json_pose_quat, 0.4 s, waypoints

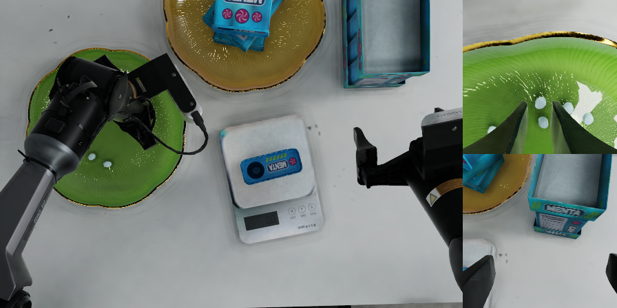R 317 -232 155, 61 13 -78, 20 -98 -1, 99. L 368 130 30, -2 -2 -100, -88 -47 2, 19. Camera 288 -29 805, 0 2 -100, -4 -100 -2
{"right": {"position": [0.317, -0.232, 0.155], "rotation": [0.037, -0.938, -0.094, -0.331], "gripper": 0.099}, "left": {"position": [0.368, 0.130, 0.030], "rotation": [0.012, 0.858, -0.514, -0.002], "gripper": 0.019}}

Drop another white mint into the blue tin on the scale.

{"right": {"gripper": 0.100}, "left": {"position": [0.369, 0.129, 0.014], "rotation": [0.011, 0.858, -0.514, -0.001]}}
